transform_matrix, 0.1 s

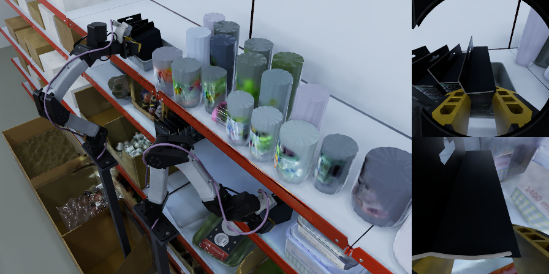R 303 -510 61, 80 -24 -55, -29 -96 -1, 67. L 291 282 427, 98 4 -20, 4 -100 -4, 31. Camera -344 -961 1118, 47 58 -67, 77 -63 0
right matrix: 0.521 -0.290 0.802 0.303 -0.167 -0.957 -0.237 -0.510 0.837 -0.011 -0.548 0.061; gripper: 0.067
left matrix: 0.197 0.035 0.980 0.291 -0.035 -0.998 0.043 0.282 0.980 -0.043 -0.195 0.427; gripper: 0.031

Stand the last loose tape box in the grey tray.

right matrix: 0.518 -0.297 0.803 0.306 -0.171 -0.955 -0.243 -0.509 0.838 -0.011 -0.545 0.063; gripper: 0.025
left matrix: 0.139 0.012 0.990 0.293 -0.066 -0.998 0.022 0.292 0.988 -0.068 -0.138 0.426; gripper: 0.000
